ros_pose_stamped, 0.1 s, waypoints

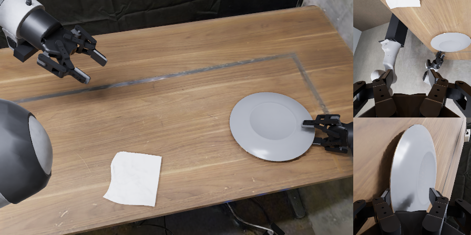R 431 -407 50, 54 59 -60, 42 42 80, 64. L 571 159 313, -57 -68 -47, 81 -55 -19, 60. Camera 117 64 797, 51 -11 -85, -21 -98 0
right_pose: {position: {x: 0.4315, y: -0.4069, z: 0.0500}, orientation: {x: 0.334, y: 0.829, z: 0.421, w: 0.156}}
right_gripper: {position: 0.0639}
left_pose: {position: {x: 0.5714, y: 0.1587, z: 0.3132}, orientation: {x: 0.731, y: 0.445, z: -0.490, w: 0.166}}
left_gripper: {position: 0.0601}

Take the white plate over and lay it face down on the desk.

right_pose: {position: {x: 0.4116, y: -0.4383, z: 0.0503}, orientation: {x: 0.315, y: 0.830, z: 0.430, w: 0.165}}
right_gripper: {position: 0.0641}
left_pose: {position: {x: 0.5711, y: 0.1575, z: 0.3144}, orientation: {x: 0.730, y: 0.445, z: -0.489, w: 0.171}}
left_gripper: {position: 0.0599}
